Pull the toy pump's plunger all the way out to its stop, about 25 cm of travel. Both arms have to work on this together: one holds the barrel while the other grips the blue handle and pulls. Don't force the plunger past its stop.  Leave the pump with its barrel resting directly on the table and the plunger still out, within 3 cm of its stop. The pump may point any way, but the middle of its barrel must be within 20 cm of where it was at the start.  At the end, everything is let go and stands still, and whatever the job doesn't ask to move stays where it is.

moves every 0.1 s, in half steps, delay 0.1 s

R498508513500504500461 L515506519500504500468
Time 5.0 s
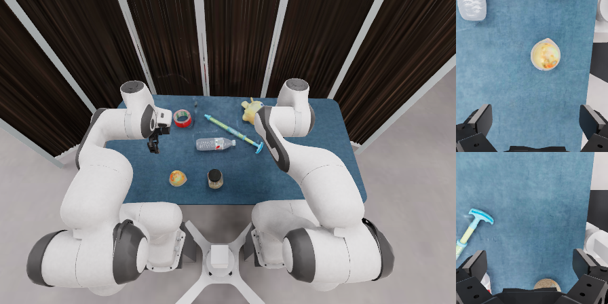C561 R552709376500600500503500400085e555627257 L426711374499600500502500400085e430626255

R496518527500508500461 L532512538500508500468
R492528538500512500462 L550520561500512500471
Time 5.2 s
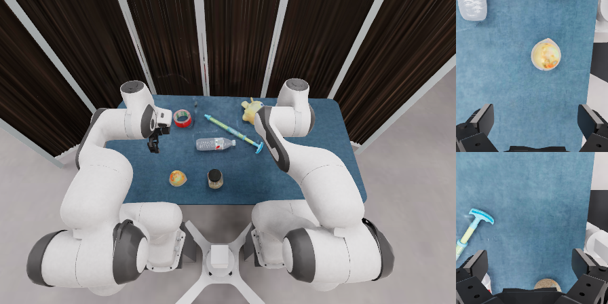C561 R552709377500600501502501400068e554627257 L427711375499600502501502400067e430626256

R489540548497516501478 L564530577497514501485
R487548554496516500493 L571538587494516499500
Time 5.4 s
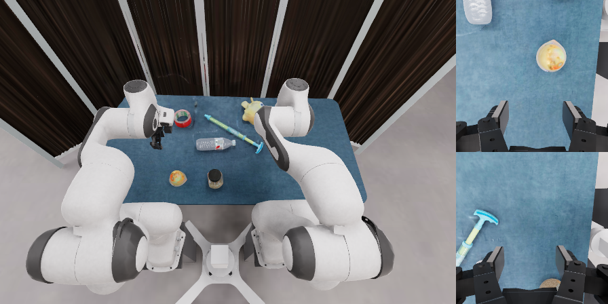C561 R552710379500600503499503400046e554626259 L430711379498600504497504400053e429625259

R488540546496514500500 L558534572492512498500
R487538547495514502500 L559536574493510496500
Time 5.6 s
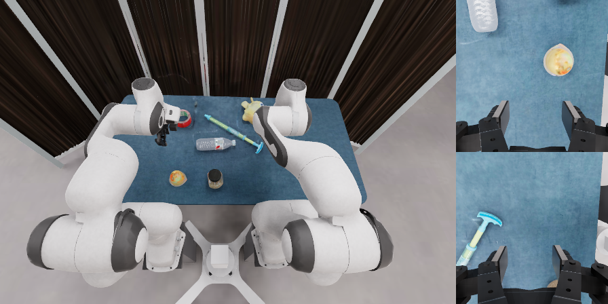C561 R551712381500600502496502400046e554624262 L434713383498600503494503400052e429623263

R487538549495514502500 L560534577493510496500
R487540554496516503500 L566534582495512497500
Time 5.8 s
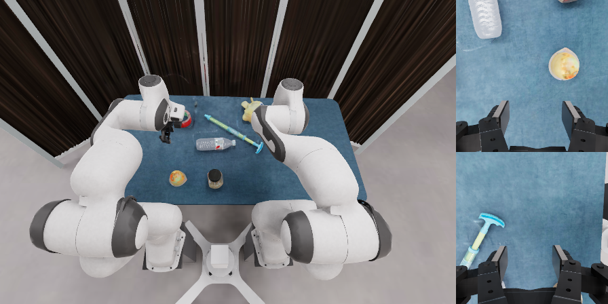C561 R551715385501600502493502400046e554622267 L438715389498600502491502400052e429621272

R487534545496514503500 L556530566495510497500
R487536545495514502500 L560534568495510497500
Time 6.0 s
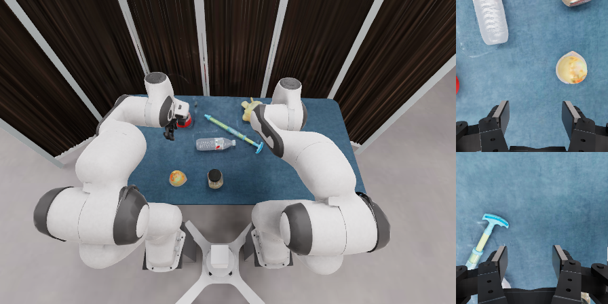C561 R550718388501600502490502401046e554621271 L442717393498600502488502401052e430619277

R486540546495516502500 L561536571496512496500
R486542551496518503500 L566538578497512496500
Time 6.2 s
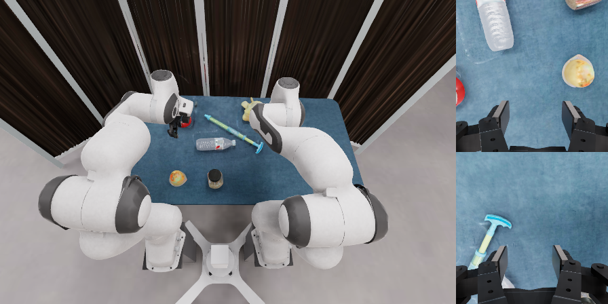C561 R550719390501600502488502401046e553620274 L444718396498600502486502401052e430619282

R487538543496514503500 L556532566496510496500
R487540543496514503500 L558536567495512497500
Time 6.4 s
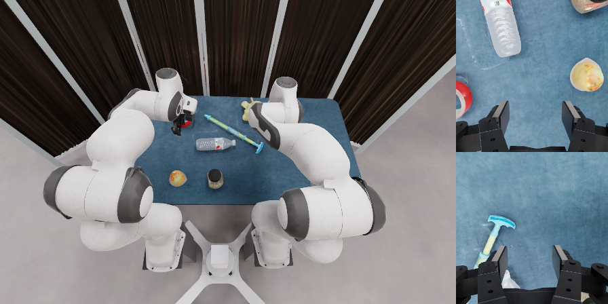C561 R549722393501600502484502401046e553619279 L449720402499600502482502402052e431618289

R487544545496516503500 L560538573495512497500
R487546549496518503500 L565542580496514498500
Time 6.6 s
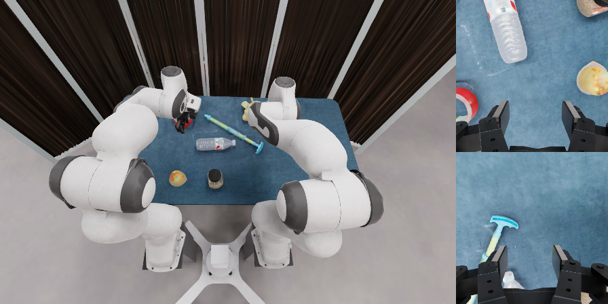C561 R549724396501600501481502402046e553619283 L452722406499600502480501402052e431618294

R487540540496514503500 L554538567496512498500
R486544542496514503500 L554542570496514500500
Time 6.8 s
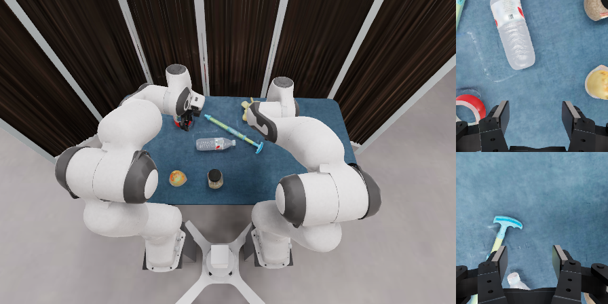C561 R548727398501600501478501403046e552618287 L456724411500600502477501403052e432619300

R486546542496514503500 L553544573497516501500
R486552546498516504500 L558546581497516501500
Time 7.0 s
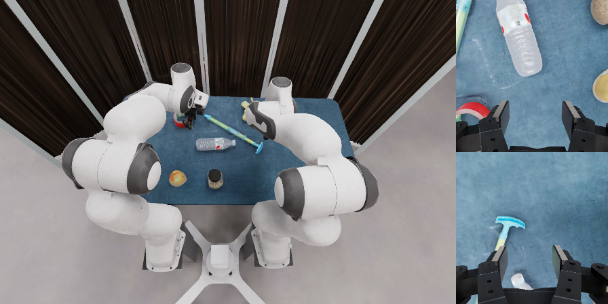C561 R548729400501600501476501403046e552618290 L459725413500600501475501403052e433619304

R487544538498514504500 L546540568499514502500
R487548538496514503500 L547544571499514502500
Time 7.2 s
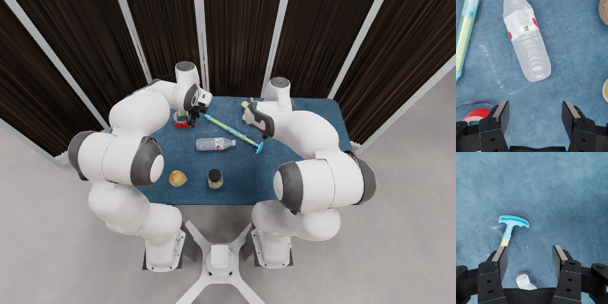C561 R547732403501600501472502404046e552618295 L464728419501600501472501404052e434621311

R487550538496516503500 L548548573499516502500
R487554543496518503500 L554550579499518502500
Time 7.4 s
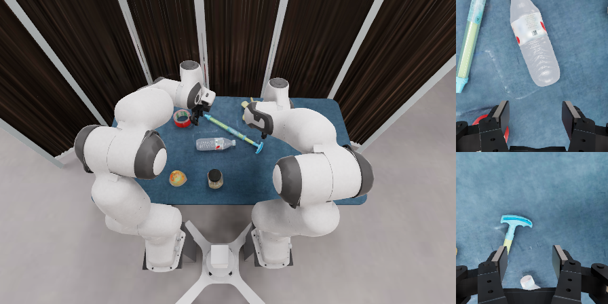C561 R547735405501600501469501405046e552618298 L467730423501600501469501405052e435622316

R489546535498514504500 L546544565498514504500
R489550535496514503500 L548550569498514504500
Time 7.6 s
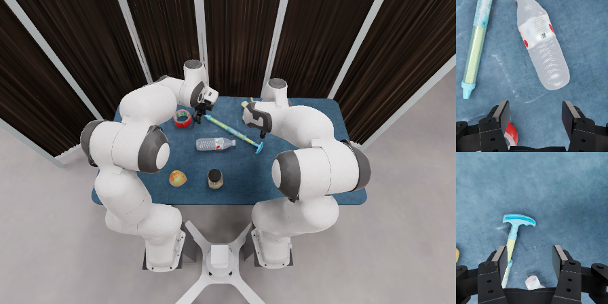C561 R546737407501600501466501406046e552618301 L469732426501600501466501406052e435624320

R489554535497514501500 L551554572499514502500
R488558537497516501500 L555558577499516502500
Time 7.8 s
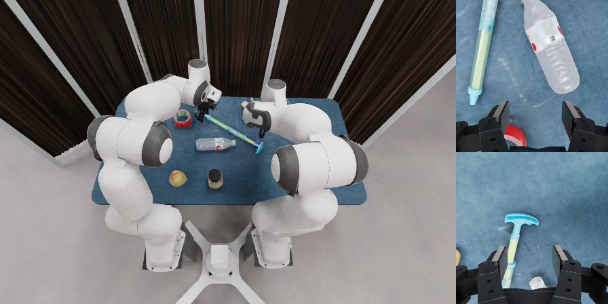C561 R546741409500600501463501407046e552619306 L473735431500600501463501407052e437626326

R491550531499514502500 L546550565499514502500
R494554530497514501500 L547556566499514502500
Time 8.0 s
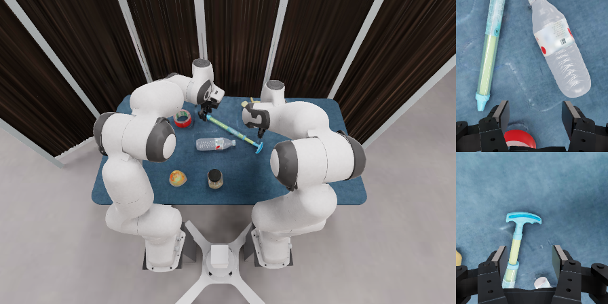C561 R545744411500600501460501408046e552620309 L477738435500600501460501408052e438629331

R495558529497514501500 L546560568499516502500
R495562529498516499500 L551566572499518502500
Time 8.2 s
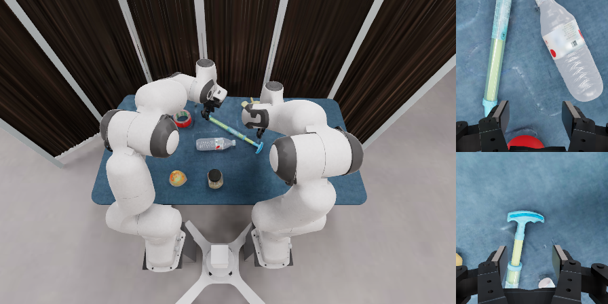C561 R545747412500600500457500410046e552620313 L479741439500600501458501409052e439632336

R495554524498512499500 L543556562499514502500
R496558522498512499500 L542566559499514502500
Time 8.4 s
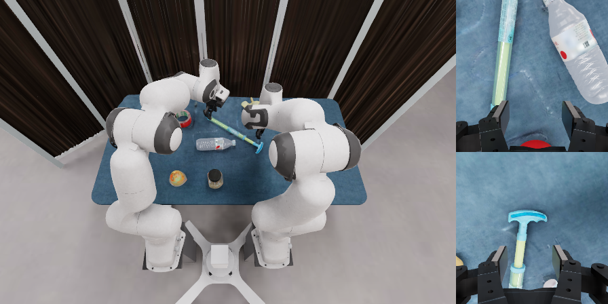C561 R545751414499600500454500411046e552621316 L483745443500600501454501411052e441636340

R496558522498512499500 L540572558499514502500
R498558521498514499500 L538576555499516502500
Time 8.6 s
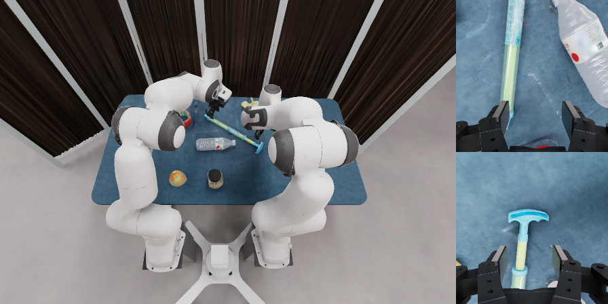C561 R544754415499600500451500413046e552622319 L485749446500600500452500412052e442639345

R497554519498512499500 L535570551499514502500
R498550517499510497500 L528568543500512500500
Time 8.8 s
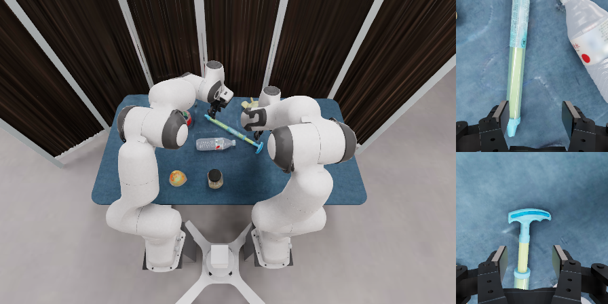C561 R544756415499600500449500414046e552623322 L487752448500600500450500413052e443642347

R499544515499508497500 L521560535502510501500
R501538512499506497500 L515552528502510501500
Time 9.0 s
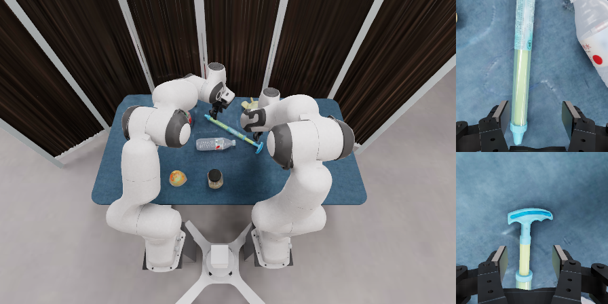C561 R544760416499600500446499416046e552624325 L489758451501600500448500415052e444646351

R500534509499506497500 L512544521501508503500
R500530509 L511536519501508503500
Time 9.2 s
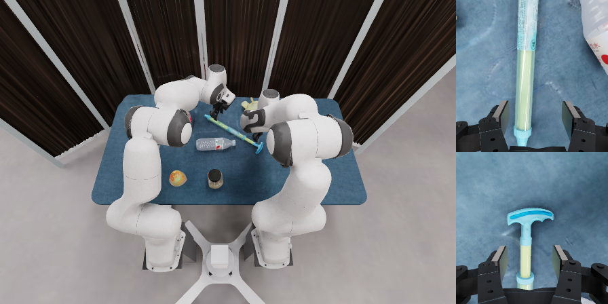C561 R544761416499600500446499416046e552625326 L489760452501600500447500415052e445648352

R500526509 L510532516502508501500
R502526510499504497500 L510532516502508501500
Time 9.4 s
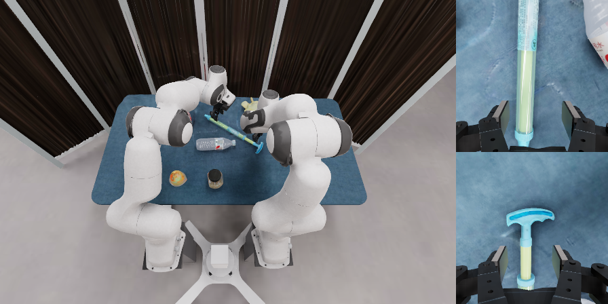C561 R544763416498600500444499417046e552625327 L490762452500600499446500416052e445649353

R502526510 L508534515502506501500
R502526510 L508534515502506501500
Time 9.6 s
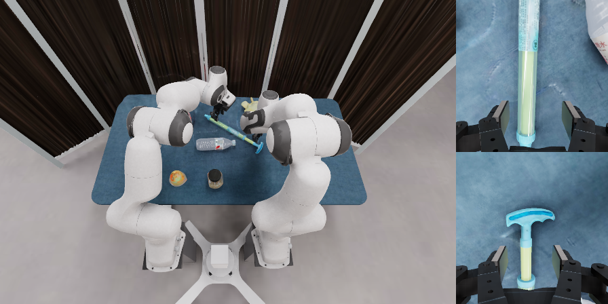C561 R544764416498600500444499417046e552625328 L490763452501600499445500417052e445650354

R503522508 L508530515
R503520508 L508524515
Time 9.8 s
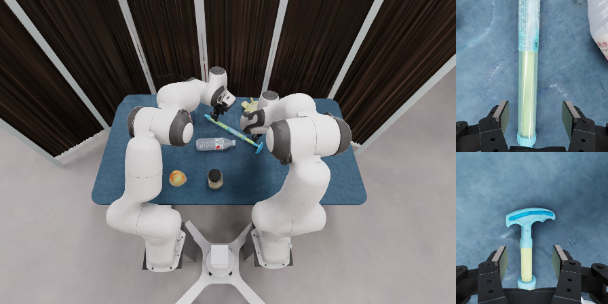C561 R544764416498600500443499418046e552626328 L490764453501600500444500417052e445651354

R503516508 L507518513
R503514508 L507516513
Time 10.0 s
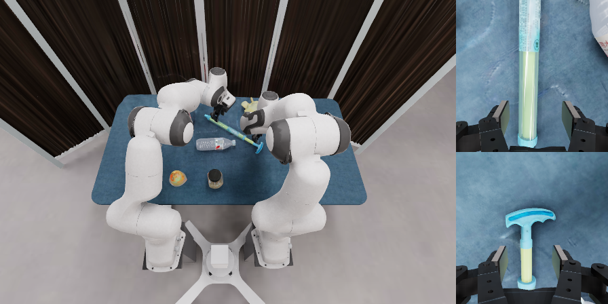C561 R544765416498600500443499418046e552626329 L490765453501600499444500417052e445651355

R503514508 L506514510
R503514508 L506514510
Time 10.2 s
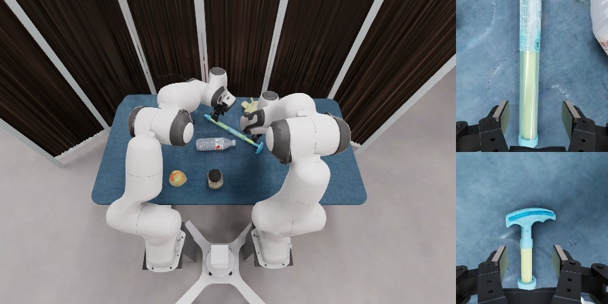C561 R544765417499600500443499418046e552626329 L490765453501600500444500417052e445651355

R502514505 L506514510
R500510504 L505512507
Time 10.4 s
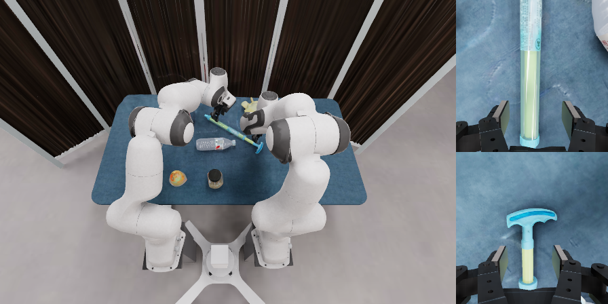C561 R544766417499600500443499418046e552626330 L491766454500600500443500418052e446652355

R501506503 L503508504
hold
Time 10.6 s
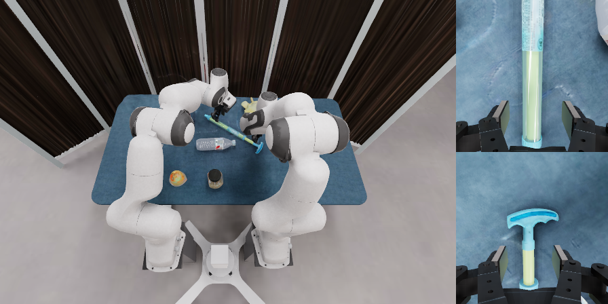C561 R544767417500600499443499418046e552627331 L491767454500600500443500418052e446653356

hold
R501496498 L498494499
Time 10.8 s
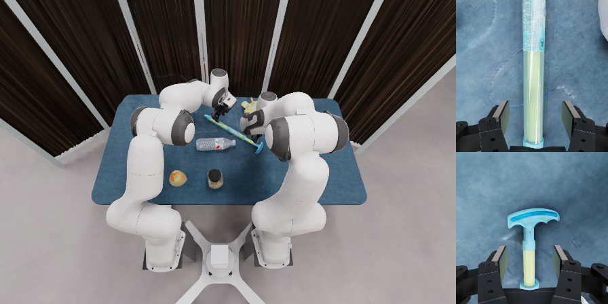C561 R544767418500600499443499418046e552627331 L491768454500600500443500418052e446653356

R501496498 L498494499
R501496498 L497496496
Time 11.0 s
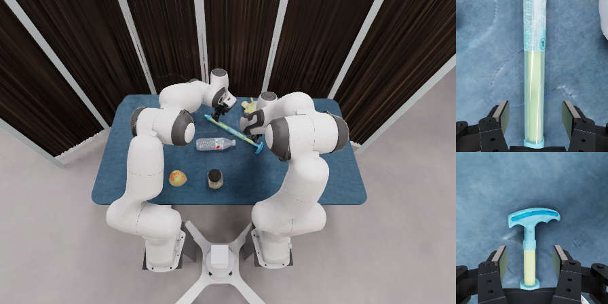C561 R544767418500600500443499418046e552627331 L491767455500600500443501418052e446653356

R499496497 L497496496
R499496497 L498498495
R499496497 L498498495
R499496497 L498498495
R499496497 L497498496
R493514501500502500500 L487516504499502502500
R486532506501504498500 L478532513
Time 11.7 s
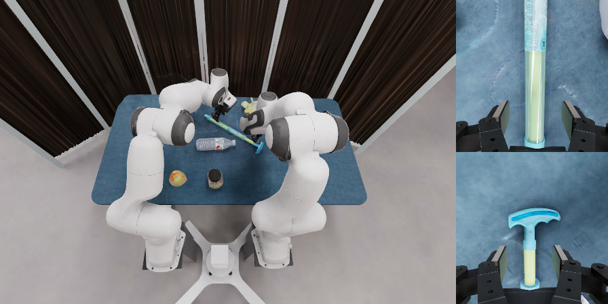C561 R544767418500600500443499418046e552627331 L491767455500600501443501418052e446654356

R486548506 L478548513
R488564505 L483562512
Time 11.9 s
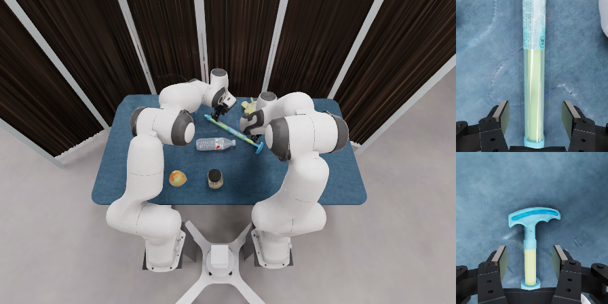C561 R543768418500600500442501419046e552628332 L490769455499600500442500418052e446654357

R494574504 L489570513
R498578504 L496572513
